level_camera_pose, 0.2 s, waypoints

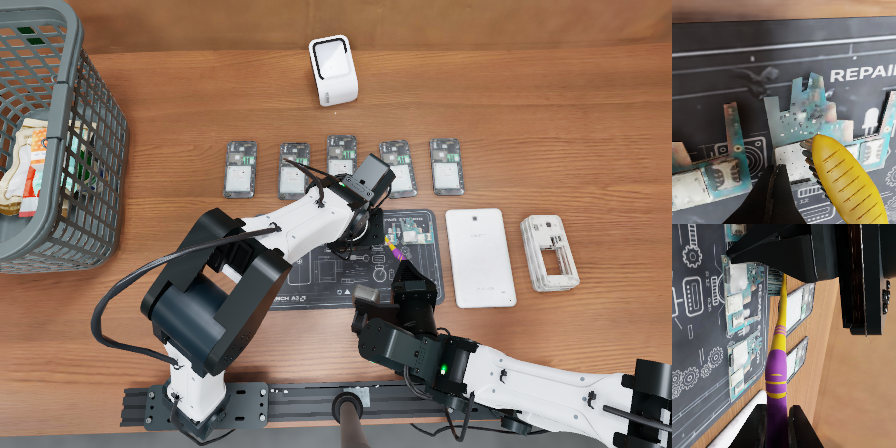R 122 698 155, -2 44 90, -7 -89 44, 11. L 56 766 224, 27 96 3, 96 -28 1, 0. Camera 783, 0 95 32, 100 0 0
R531674289498544590493411544011 L514691306527596503596472501000

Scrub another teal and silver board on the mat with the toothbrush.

R531679288498545589492411545000 L515693308527596506596472503000
